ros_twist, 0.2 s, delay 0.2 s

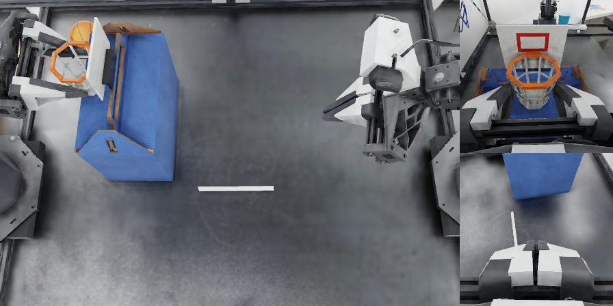R 56 -136 240, 12 67 -73, 98 -18 0, 0. L 127 227 236, -2 -97 -26, -100 2 1, 56. Camera -173 -7 781, 30 2 -95, 0 -100 -2

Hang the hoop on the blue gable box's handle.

right_twist: {linear: {x: 0.000, y: 0.000, z: 0.000}, angular: {x: 0.00, y: 0.00, z: 0.00}}
right_gripper: {position: 0.000}
left_twist: {linear: {x: -0.002, y: 0.000, z: -0.018}, angular: {x: 0.00, y: 0.00, z: 0.00}}
left_gripper: {position: 0.046}
